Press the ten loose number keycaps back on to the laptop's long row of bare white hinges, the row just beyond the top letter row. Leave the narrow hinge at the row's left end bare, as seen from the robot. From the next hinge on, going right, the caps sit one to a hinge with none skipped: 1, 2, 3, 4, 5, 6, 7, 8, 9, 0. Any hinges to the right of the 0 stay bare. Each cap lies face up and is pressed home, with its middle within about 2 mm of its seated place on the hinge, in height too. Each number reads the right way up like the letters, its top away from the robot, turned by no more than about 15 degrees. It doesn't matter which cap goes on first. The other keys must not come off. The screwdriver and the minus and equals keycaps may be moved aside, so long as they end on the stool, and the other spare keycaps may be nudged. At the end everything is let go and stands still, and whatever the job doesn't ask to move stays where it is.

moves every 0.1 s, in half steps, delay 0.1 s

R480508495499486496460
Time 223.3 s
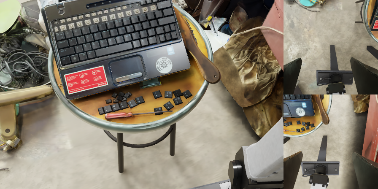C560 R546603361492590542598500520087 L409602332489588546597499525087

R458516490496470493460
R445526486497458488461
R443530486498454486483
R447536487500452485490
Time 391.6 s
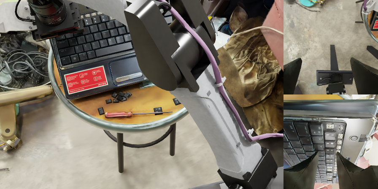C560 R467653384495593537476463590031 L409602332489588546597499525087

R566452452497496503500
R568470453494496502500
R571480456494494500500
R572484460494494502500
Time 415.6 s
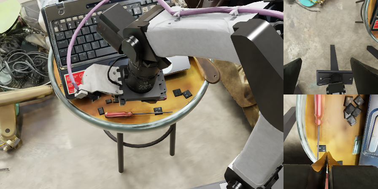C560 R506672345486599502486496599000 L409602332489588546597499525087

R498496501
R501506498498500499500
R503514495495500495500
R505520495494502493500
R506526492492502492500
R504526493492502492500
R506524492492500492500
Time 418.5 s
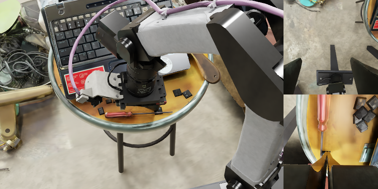C560 R507677344492600495487504599000 L409602332489588546597499525087

R504506532
R502506532
R502508532
R503508528
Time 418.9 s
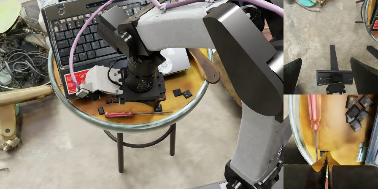C560 R507677346492599494489505599000 L409602332489588546597499525087

R504508522
R503508520
R505508517
R505508517
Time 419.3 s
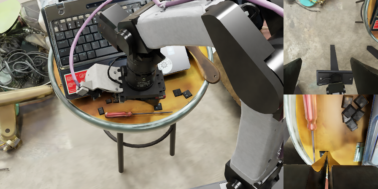C560 R507677347491599494488505599000 L409602332489588546597499525087

R503508518
R505508517
R505508517
R501500510502498499500
R499492502502500501500
R495484505505500505500
R494474510510500506500
R493472512510500508500
R493470512510500508500
R500474506515498496500
R504480501518496483500
R505484503517498485523
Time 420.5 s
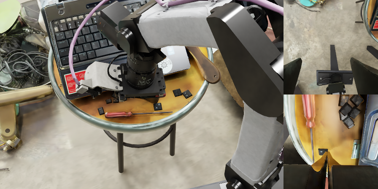C560 R507676347492600497488502599000 L409602332489588546597499525087

R503486505512500491523
R506486507507502496517
R503486505505500497500
R501488504
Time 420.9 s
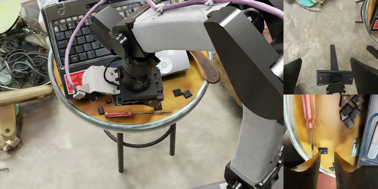C560 R507675347496600501487498599023 L409602332489588546597499525087

R501488504
R497488503
R497488503
R495488503
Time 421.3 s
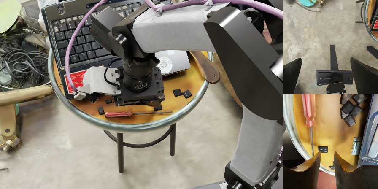C560 R508675347498600502487498599023 L409602332489588546597499525087

R495490505
R495494503
R495496503
R497498503
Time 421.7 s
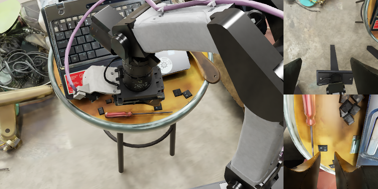C560 R507674348497600503487497599023 L409602332489588546597499525087

R497498503
hold
hold
hold
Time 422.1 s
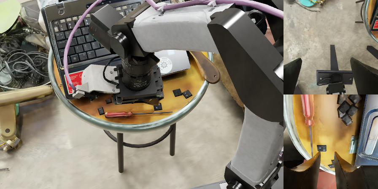C560 R507674348497600503487496599023 L409602332489588546597499525087

hold
R499500498501502502500
R501500498501504502500
R501500496
R502502493
R505504495
R505504495
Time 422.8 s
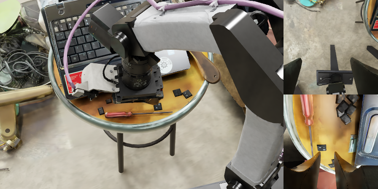C560 R507673348496600504488496599023 L409602332489588546597499525087

R505504495
R505504495
R505504495
R505504495
R505506495
R505506495
R505504495
R503502497
hold
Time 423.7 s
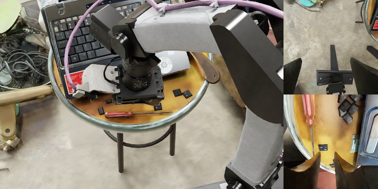C560 R507673347497600503488496599023 L409602332489588546597499525087

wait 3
R501510498497500497500
R505518495494500493500
R507524494492500492500
R507524494492500492500
R506526492492500492500
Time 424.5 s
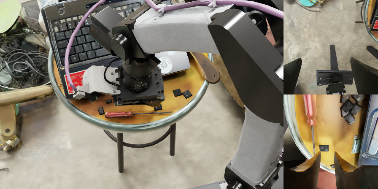C560 R508674347498600502488498599023 L409602332489588546597499525087

R507524494492500492500
R508528492491500490500
R509526494492500492500
R505520495494500493500
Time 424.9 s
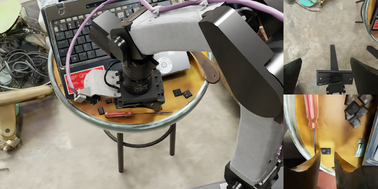C560 R509677346501600499488501599023 L409602332489588546597499525087

R505518495495500495500
R505516495495500495500
R505516495495500495500
R505516495495500495500
R505518495494500493500
R505514497495500495500
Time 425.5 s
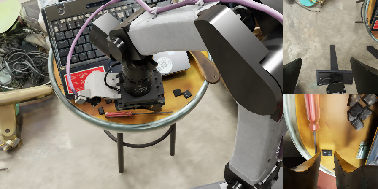C560 R509678346502600499488502599023 L409602332489588546597499525087

R504510499
R504510499497500497487
R504510499497500497487
R503510497495500497492
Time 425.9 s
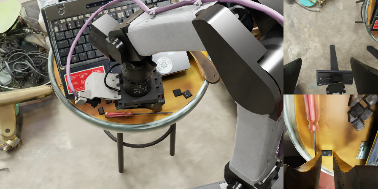C560 R509678346503600499488501599017 L409602332489588546597499525087

R503510497496500499495
R501510498496500499495
R503510497496500499495
R503510495495500497504
R503510495
R503510497
R501510498
R500502500498500501500
R499494502502500501500
R493482506505500505500
R490472509509500510500
R487436520515498510500
R482400527517496510500
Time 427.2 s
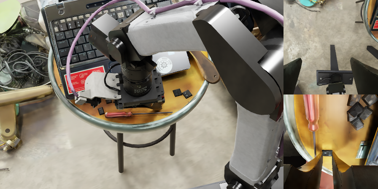C560 R509677346502600500488501599015 L409602332489588546597499525087

R469384556523494510500
R452384585532492512500
R451394598534490510500
R458404600531488506500
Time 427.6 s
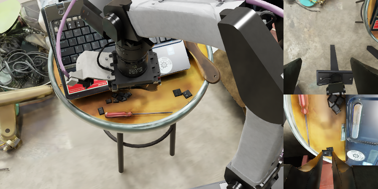C560 R505663352499600507487492599015 L409602332489588546597499525087

R462420599528488505500
R467436594523490502500
R478448580519492501500
R476452583519492501500
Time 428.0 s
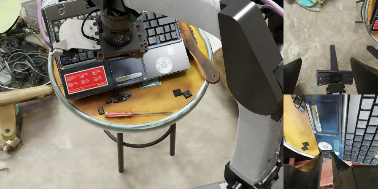C560 R498652365496598519482481596015 L409602332489588546597499525087

R475452587521492501500
R476456581521492501500
R478464580519492501500
R479470578519494501500
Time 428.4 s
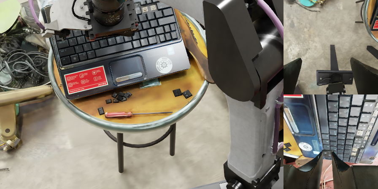C560 R493648376494596526479473594015 L409602332489588546597499525087

R481474577519494501500
R482476567517496502500
R486484557515496502500
R488490549515496502500
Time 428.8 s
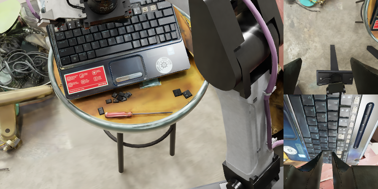C560 R490647384494595531477469592015 L409602332489588546597499525087

R492494541513496503500
R495494536513498501500
R498496532511498501500
R503498526508498500500
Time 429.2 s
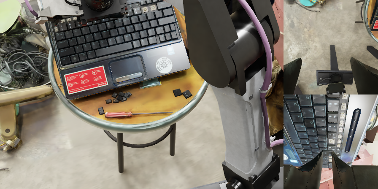C560 R488648388492593535476464590015 L409602332489588546597499525087

R506502521
R508510516
R509514512
R511512510
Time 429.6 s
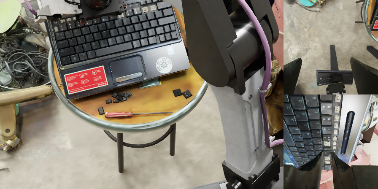C560 R487649390491592537476462589015 L409602332489588546597499525087

R511506512
R509500512
R509500512
R509500512
R509500512
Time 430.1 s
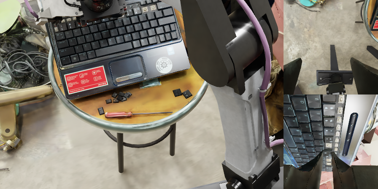C560 R487650390491592537476462589015 L409602332489588546597499525087

R509500510
R505502505
hold
hold
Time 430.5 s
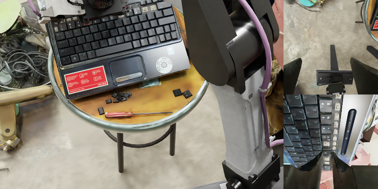C560 R488650391492592538475461589015 L409602332489588546597499525087

hold
hold
R498508501498500499500
R500518500495500497500
R500522500495500495500
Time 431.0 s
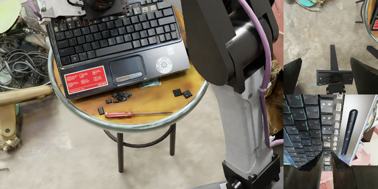C560 R488651391492592537475462589015 L409602332489588546597499525087

R500520500
R498510501
R497512497496500499500
R498510494
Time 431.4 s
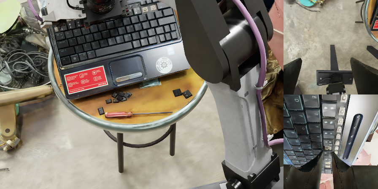C560 R489653392495593537474463589015 L409602332489588546597499525087

R498510494
R500514494494502502500
R501520496494502500500
R503524495492502500500
R503530495492502500500
R505534495490502501500
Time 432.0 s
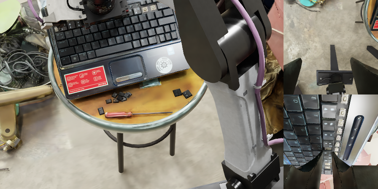C560 R489654392495593537474463589015 L409602332489588546597499525087

R507540494489502499500
R509544494489502499500
R509544494489502499500
R511540493489502497500
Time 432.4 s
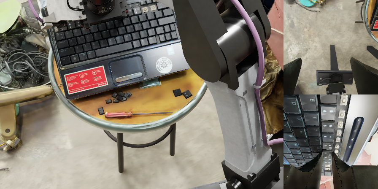C560 R489655393495593538474462589015 L409602332489588546597499525087

R510534491489502497500
R510534491489502497500
R510534491489502497500
R510534491489502497500
R510534491489502497500
R510534491489502497500
R505518495494500500517
R500500500500500500517
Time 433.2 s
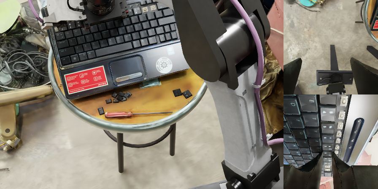C560 R489655393495593538474462589017 L409602332489588546597499525087

R499500498500500500512
R496498507
R496486507505500505500
R496472507508500506500
R496444507513500511500
R494418508519500516500
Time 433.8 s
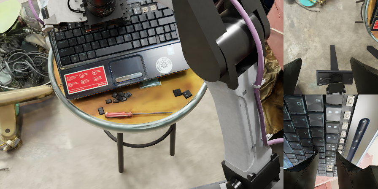C560 R489656392495593536474464590030 L409602332489588546597499525087

R485406483516500514530
R478400456511500512530
R481418451506502507517
R460430442504502507500
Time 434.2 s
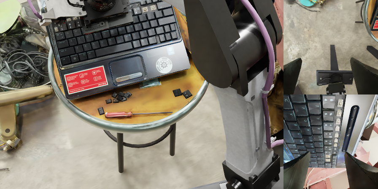C560 R489648389494592539474461588060 L409602332489588546597499525087

R449432441504504507500
R450430453507504511500
R447432454507506513500
R455438456505508511500
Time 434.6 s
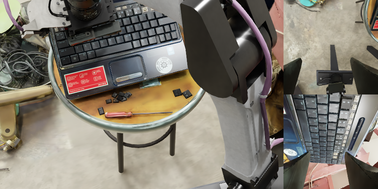C560 R483644380495593536471464589060 L409602332489588546597499525087

R453442456504508509500
R460454467504506509500
R466466474504506507500
R473476476502506506500
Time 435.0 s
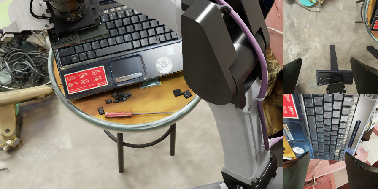C560 R477639373494593537473463589060 L409602332489588546597499525087

R471476477502506506500
R472474478502504506500
R475474482503504505500
R478476487503504505500
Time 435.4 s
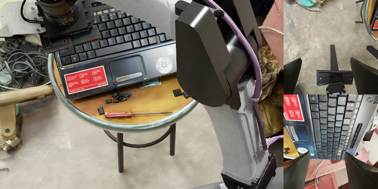C560 R475638370495593536473464589060 L409602332489588546597499525087

R480478487503504505500
R479478485502504506500
R479478483502502506500
R480478487504502507500
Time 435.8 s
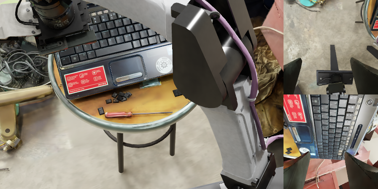C560 R473637368496593536474464590060 L409602332489588546597499525087

R485480491504502507500
R488480495503504505500
R488480495502502506500
R488480495502502506500
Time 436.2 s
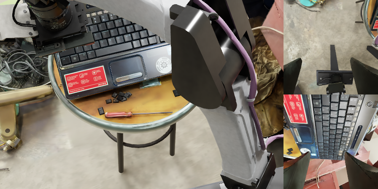C560 R473637368496593536474464590060 L409602332489588546597499525087

R488480495502502506500
R490484494502502506500
R495490495
R497496497
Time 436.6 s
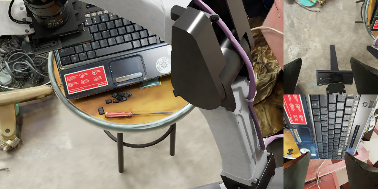C560 R471635367494593537475463589060 L409602332489588546597499525087

R499496498
R500496500
hold
hold
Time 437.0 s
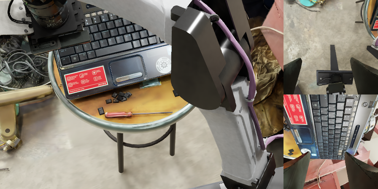C560 R471635367494593537476463590060 L409602332489588546597499525087

hold
hold
hold
hold
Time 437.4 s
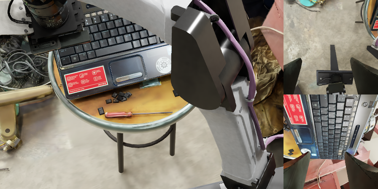C560 R471635367494593537476463590060 L409602332489588546597499525087

hold
hold
hold
hold
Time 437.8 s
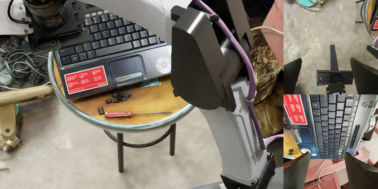C560 R471635367494593537476463590060 L409602332489588546597499525087

hold
hold
hold
hold
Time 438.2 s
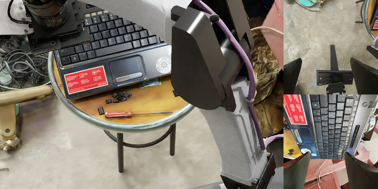C560 R471635367494593537476463590060 L409602332489588546597499525087

done
